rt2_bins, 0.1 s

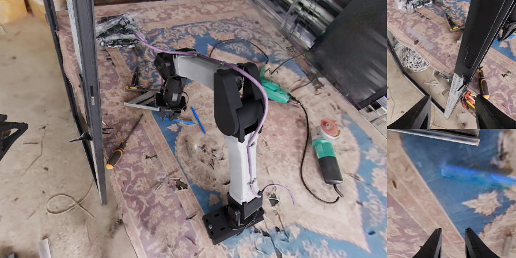R 387 -159 57, -14 15 -98, -30 -95 -10, 20. L 310 198 297, 60 -56 -57, -68 -74 2, 39. Camera 22 23 675, 40 -36 -84, -38 -90 20

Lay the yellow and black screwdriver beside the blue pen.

0 127 137 129 130 127 122 198 128 128 128 128 128 128 147
